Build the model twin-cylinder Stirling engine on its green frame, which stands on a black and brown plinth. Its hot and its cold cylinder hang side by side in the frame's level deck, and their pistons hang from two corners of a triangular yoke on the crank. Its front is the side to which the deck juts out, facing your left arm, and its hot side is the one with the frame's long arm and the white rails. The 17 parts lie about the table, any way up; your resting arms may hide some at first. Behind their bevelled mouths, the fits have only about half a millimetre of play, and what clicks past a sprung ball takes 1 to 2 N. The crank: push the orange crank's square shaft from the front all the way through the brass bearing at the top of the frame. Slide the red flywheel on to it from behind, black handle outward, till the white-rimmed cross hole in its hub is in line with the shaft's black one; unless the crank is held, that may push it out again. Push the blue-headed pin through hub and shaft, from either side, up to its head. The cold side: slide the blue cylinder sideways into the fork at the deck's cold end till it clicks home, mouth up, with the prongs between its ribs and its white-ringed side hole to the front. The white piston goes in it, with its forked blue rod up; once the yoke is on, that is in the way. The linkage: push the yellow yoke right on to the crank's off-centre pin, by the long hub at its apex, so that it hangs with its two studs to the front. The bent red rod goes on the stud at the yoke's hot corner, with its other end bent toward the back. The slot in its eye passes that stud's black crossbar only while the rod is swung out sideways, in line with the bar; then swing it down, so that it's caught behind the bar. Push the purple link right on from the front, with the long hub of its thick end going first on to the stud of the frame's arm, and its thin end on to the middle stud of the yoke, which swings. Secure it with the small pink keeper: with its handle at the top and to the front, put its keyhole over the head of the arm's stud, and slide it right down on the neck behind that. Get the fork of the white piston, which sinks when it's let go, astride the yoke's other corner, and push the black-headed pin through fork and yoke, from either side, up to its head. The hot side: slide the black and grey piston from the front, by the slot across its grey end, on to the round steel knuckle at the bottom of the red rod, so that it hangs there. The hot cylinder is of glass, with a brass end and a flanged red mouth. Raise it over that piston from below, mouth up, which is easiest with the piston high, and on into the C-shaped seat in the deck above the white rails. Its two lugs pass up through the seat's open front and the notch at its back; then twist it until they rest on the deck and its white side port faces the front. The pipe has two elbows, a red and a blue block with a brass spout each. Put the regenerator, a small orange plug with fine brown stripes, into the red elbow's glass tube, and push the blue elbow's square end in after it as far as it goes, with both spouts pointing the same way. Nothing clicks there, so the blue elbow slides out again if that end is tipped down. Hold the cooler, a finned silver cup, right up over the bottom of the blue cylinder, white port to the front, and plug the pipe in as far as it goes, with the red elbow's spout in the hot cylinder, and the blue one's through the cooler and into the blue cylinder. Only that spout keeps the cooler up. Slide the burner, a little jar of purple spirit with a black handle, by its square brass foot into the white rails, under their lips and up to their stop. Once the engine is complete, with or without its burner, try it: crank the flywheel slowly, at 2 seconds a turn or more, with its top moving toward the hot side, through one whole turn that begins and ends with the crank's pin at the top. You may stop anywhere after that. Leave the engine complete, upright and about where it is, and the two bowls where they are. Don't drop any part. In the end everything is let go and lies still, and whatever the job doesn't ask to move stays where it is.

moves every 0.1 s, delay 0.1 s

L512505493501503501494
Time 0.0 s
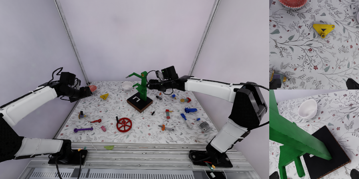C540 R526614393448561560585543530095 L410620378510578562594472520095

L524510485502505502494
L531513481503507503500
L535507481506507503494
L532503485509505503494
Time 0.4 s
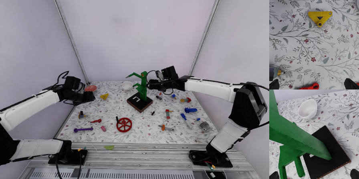C540 R526614393448561560585543530095 L417626371512581558596475514089

L530503487509504503500
L530504486508504503495
L530504487508504502495
L530504488508503502500
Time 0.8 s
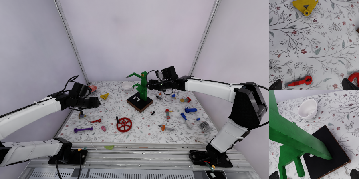C540 R526614393448561560585543530095 L428631364515579559598479503081

L530505487508503502494
L531505487509503501494
L530504488509503501500
L530505488509503501494
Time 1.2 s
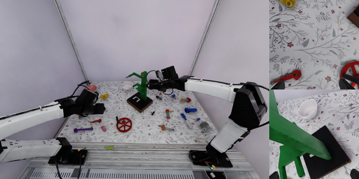C540 R526614393448561560585543530095 L439635357517578560598484493074

L532505488508502501494
L531507489508502501500
L532509487507502501494
L531509487507502501494
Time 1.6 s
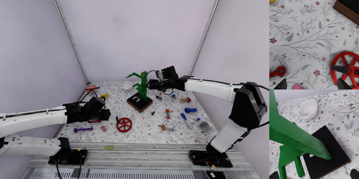C540 R526614393448561560585543530095 L450639351520577561598487483068

L531507488507502501500
L532508487507502501494
L532507487508503501494
L533505488508503500500
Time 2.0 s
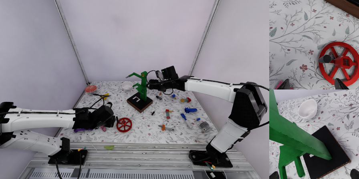C540 R526614393448561560585543530095 L459645344521576561597493475060

L525499495507501498500
L522495498507499497494
L522491499507499496494
L524491497506500496500
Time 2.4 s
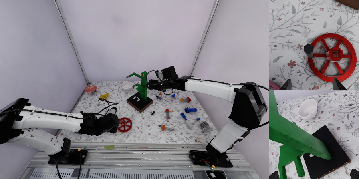C540 R526614393448561560585543530095 L465649339521576562595497470054

L523491498506501496500
L520490500506500496500
L518490501506500496500
L518490501505500496500
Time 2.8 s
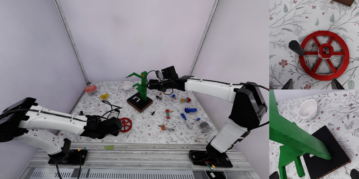C540 R526614393448561560585543530095 L469651337523575562595498468052

L518490501505500496500
L518489501505500496500
L517489501505499496500
L514488503504499496500
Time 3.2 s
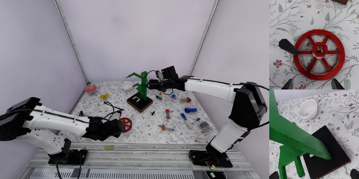C540 R526614393448561560585543530095 L471652336524574563594499466052

L511488504504498496500
L510488505504498496500
L510488505504498496500
L510488505504498496500
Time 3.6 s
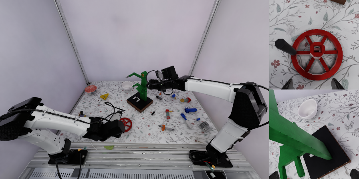C540 R526614393448561560585543530095 L472652335524574563594499466052

L508489504504499497500
L504493502503499498500
L501497501
hold
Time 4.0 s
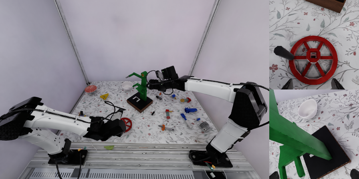C540 R526614393448561560585543530095 L475649336525571566594497467052

hold
hold
hold
L503510510
L505518518
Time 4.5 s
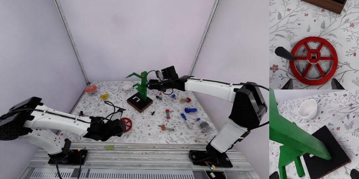C540 R526614393448561560585543530095 L475649337525570566594497467052

L506523523
L503519519
L503517514499503501500
L503517510499504501500
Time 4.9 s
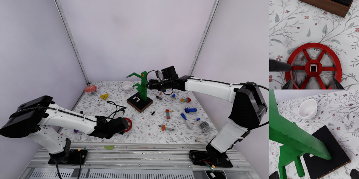C540 R526614393448561560585543530095 L477653343524569568595497469052

L501519510498504502500
L499520509497503502500
L497515505497503502500
L497514503497503502500
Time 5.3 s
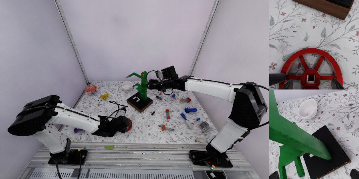C540 R526614393448561560585543530095 L479656346525569568595497468052

L496514503497503502500
L496516504497502503500
L495517505497502503500
L496516505497502503500
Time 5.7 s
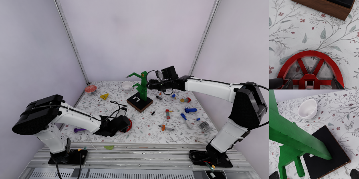C540 R526614393448561560585543530095 L480658347525569568595497468052

L496512503497503502500
L496509502498503501500
L496507500498503501500
L495508499497502501500
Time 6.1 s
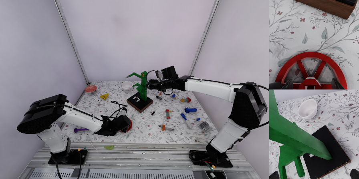C540 R526614393448561560585543530095 L480659349525569568595497468052

L493509499497502502500
L492509498497502503500
L493508498497502503500
L495506498498501502500
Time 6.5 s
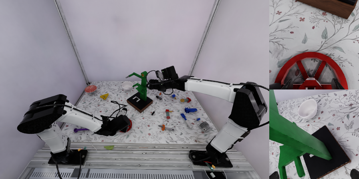C540 R526614393448561560585543530095 L480660349526569567594497467052

L498503499
L498501499
hold
L499500500500500500460
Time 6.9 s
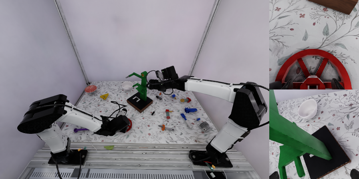C540 R526614393448561560585543530095 L479661348526571566594498466052

L499500500500500500460
L499500500500500500462
L499500500500500500472
L499500500500500500472
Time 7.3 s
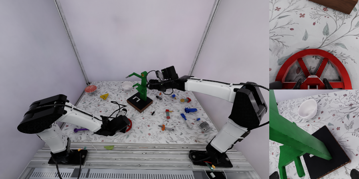C540 R526614393448561560585543530095 L479661348526571566594498466028

L499500500500500500472
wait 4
R502499498506495500500 L499491500
R503498497511490501500 L500483500
R504496492517485501494 L506474500495503498490
R502483491523482504494 L514465501490507495490
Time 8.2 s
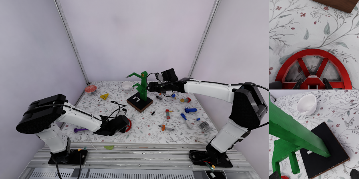C540 R527619390447562558585541534094 L478661348525572565594498466028

R502470490528480506493 L526458502485510491490
R499465488530479507500 L536452503483512487490
R498467484530479506494 L540452499481514486490
R497470480529479506500 L538454496479516487490
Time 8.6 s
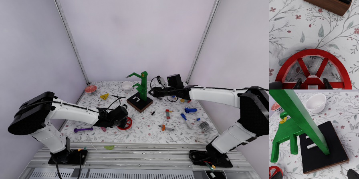C540 R529621385437552557577536553086 L481654349532580551592489462028

R498472476529479506495 L536454493479517487490
R498472473529479506500 L536453493478517487490
R498472471530479506495 L536455492478518487490
R497471469530478506500 L536458491477518487490
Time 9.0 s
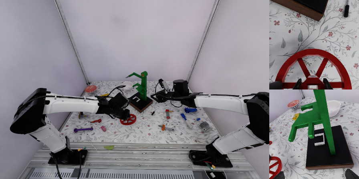C540 R530620376425540553565526572080 L488643350545584530585471456028

R496473467530478506495 L535463490477518488490
R496474465530479505500 L534464488476518488490
R494476462529479505495 L534463487476518487490
R493476460529478505500 L533462487476518486490
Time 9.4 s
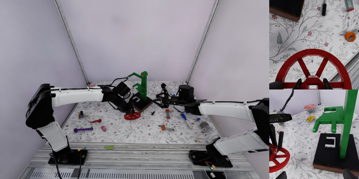C540 R530619366415528544549513586075 L496634351554584506576454455028

R492477459529478506494 L532463487475518486490
R491479458529478505500 L531464486475519486490
R490480458528478505495 L531467485474519486490
R489480460528479505500 L529468483474518485490
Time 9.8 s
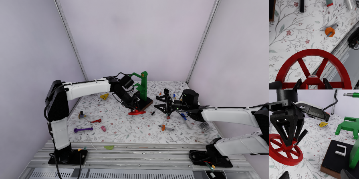C540 R530618355407517533533496594068 L504628352560578482566439457028

R486480460528478505495 L521473482480514488490
R486482462527479505500 L513476482485510490490
R490484472522484504500 L507478483491507492490
R490487476520486504500 L507477487494506492490
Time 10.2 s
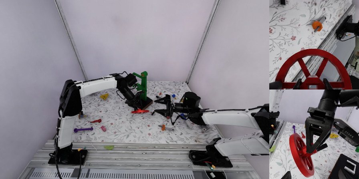C540 R526616345402508517515477596063 L508626350562570465559429462028

R490491479517487503500 L509478491496504492490
R488494479516487503500 L509478492496504492490
R492496484512490502500 L509482493496503492490
R493495487511491502494 L506488493497503495490
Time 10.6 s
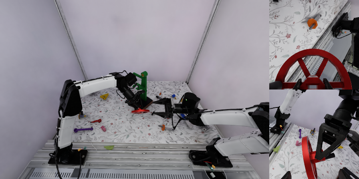C540 R524614339400505507505464593063 L509623349563567462556426462028

R493494490510492502494 L504495495497502497490
R491493490510492502500 L502498497
R490492491510492502500 L502500498
R490489492511492503500 L501502499
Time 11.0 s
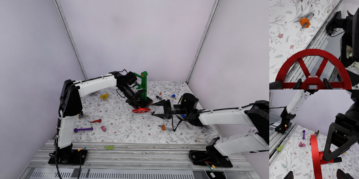C540 R522615336400504501499459591058 L510620348565564459552423463028

R490487493512492503500 L501503500
R492486496510494503500 L500502500
R494485498509496503500
R496486499507497503500
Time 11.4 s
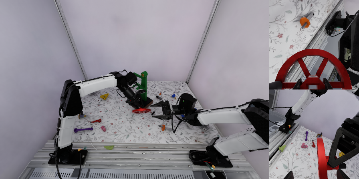C540 R521616334400504496494454589058 L510621348565564458552423464028

R497487500506498503500
R497487500505498503500
R497487500505498503500
R497488500504498503500
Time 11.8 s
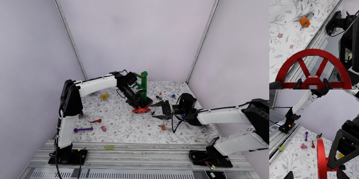C540 R520615334400504495494452588058 L510621348565564458552423464028

R498492500503498502500
R499497500
hold
R500502501
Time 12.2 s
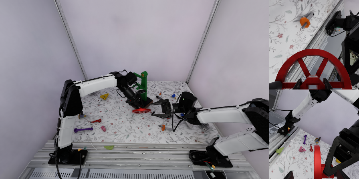C540 R520612334400501493493449586058 L510621348565564458552423464028

hold
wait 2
R488499501
R479498501499501500500
R472498501
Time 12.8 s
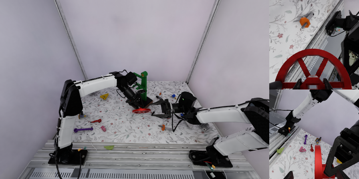C540 R518612334400502492492449586058 L510621348565564458552423464028

R478498504498504500500
R483498507499505500500
R486498508499506500500
R487498507499505500500
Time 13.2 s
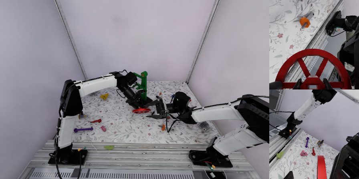C540 R511612332401502490490449585058 L510621348565564458552423464028

R490500506498504500500
R491500506498504500500
R491500505498504500500
R490499504499503500500
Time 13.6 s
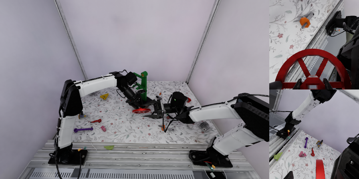C540 R508612333400502491491449586058 L510621348565564459552423464028

R490498504499503501500
R493498505499503501500
R496498505499504501500
R498497504499503501500
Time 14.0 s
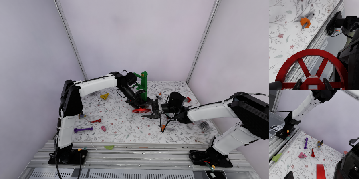C540 R505612333400502491491449586058 L510621348565564459553423464028

R499496504499503501500
R499497504499503501500
R499497504499503501500
R499497503
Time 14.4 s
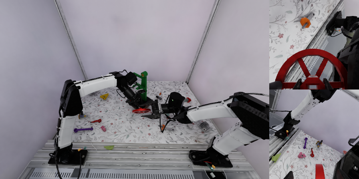C540 R505612333400502492492449586058 L510621348565564459553423464028

R499498502
hold
hold
hold
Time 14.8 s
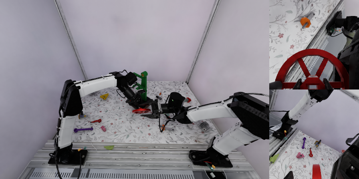C540 R505612334400502494494450586058 L510621348565564459553423464028

hold
R500500499500499500460
R500500499500499500460
R500500499500500500460
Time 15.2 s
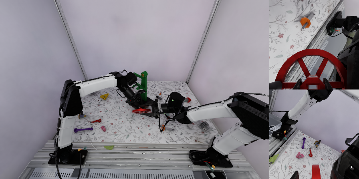C540 R505612334400501494494450586031 L510621348565564459553423464028

R501500499500500499481
R501501499500500499489
R501501499500499499489
R501501499500500499489
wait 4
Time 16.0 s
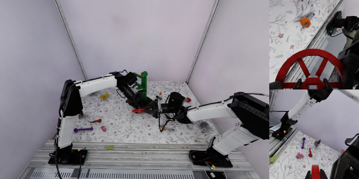C540 R505612334400501494494450586012 L510621348565564459552423463028

hold
hold
hold
hold
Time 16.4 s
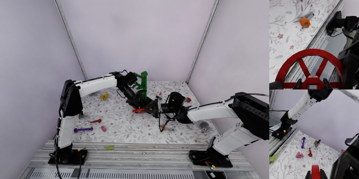C540 R505612334400502495494449586012 L511621348565564459552423463028

L500500499500500501516
L500500499500500501516
L499500500500500500515
R500496500
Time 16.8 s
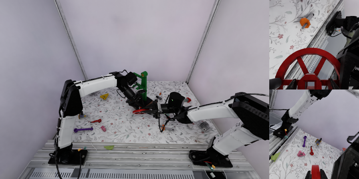C540 R505613334400504495493452587012 L511621348565564459552423463042

R500493500502500504490
R500492500502500504490
R500492500503500504490 L497498501
R500494500502500503490 L494496503499500501500
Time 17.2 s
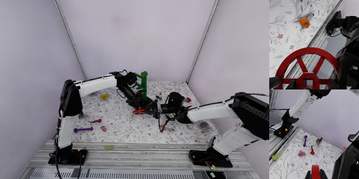C540 R505613334400504495493452587012 L511621348565564459552423463043

R500497500 L489492505
L486488508
L480479515
R500503500 L474473518
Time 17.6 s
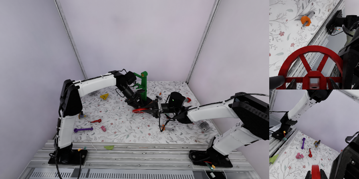C540 R505611334400501495495450586012 L508619349564564459553423464043

R514508503498502498490 L479479514
R528513507497504498490 L486490506
R538516508496505498490 L493502499497502502500
R545508513497506499490 L498505497497502501500
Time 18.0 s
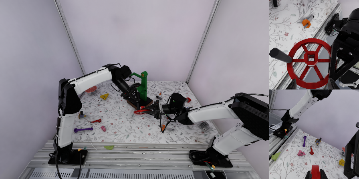C540 R508615335400503497495452588012 L503612354566565461553424462043

R545500513498506500490 L500504499
R545497513498505500490 L501504500
R531499507497502500490 L501504500
R529503509495502498490 L502504500
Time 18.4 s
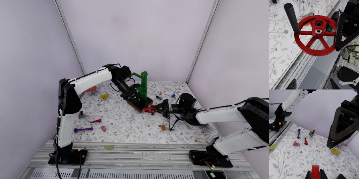C540 R522615341400503506504453588012 L502612353565564460552424462043

R530507513493502497490 L503504500
R538507520492505496490 L504505499
R530506514493504497490 L503505499
R525503514492503497490 L508510498503503498500
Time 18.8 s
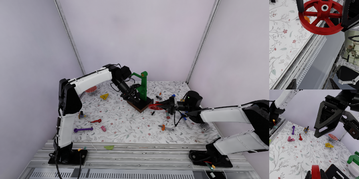C540 R531615348401503513510456589012 L502612352565564459552423463043

R523500517491502497490 L512517497507504496500
R529497527490504496490 L516524496511506493500
R523493524493504497490 L513520495510505494500
R518487525495503498490 L516512495514506491500
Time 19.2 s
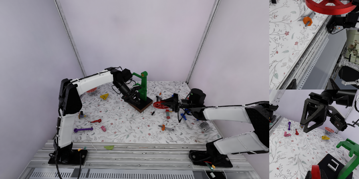C540 R539615354402506519515462591012 L504618352565564458550423460043

R516488525494503498490 L517504497517506488500
R520485533493505498490 L518507496519507487500
R516489528494504498490 L515504497516505490500
R513490528492504498490 L516505498517505490500
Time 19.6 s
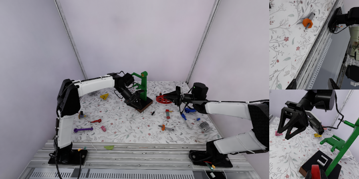C540 R544610363403507525521464591012 L507624350567563459542424451043

R511491529491504498490 L516507499518505489500
R513485537490505499490 L517512498520505488500
R512488530492505499490 L514507499517504490500
R510487530492505499490 L516506500518504490495
